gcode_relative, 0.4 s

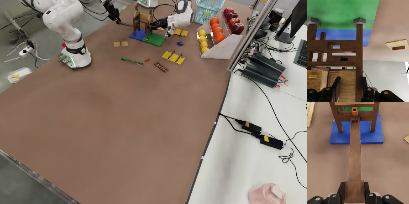R -27 -24 71, 56 8 -82, 12 -99 -1, 32. L 277 -23 132, -90 -10 -42, 11 -99 0, 37. Camera 861 -1141 862, -23 53 -82, 88 47 6

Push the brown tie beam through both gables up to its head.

T1 G91 G1 X1.7 Y0.7 Z-0.2 A0.0 B0.0 C0.0 S20.1
T2 G91 G1 X1.2 Y0.3 Z0.6 A-0.2 B-0.3 C0.0 S25.3
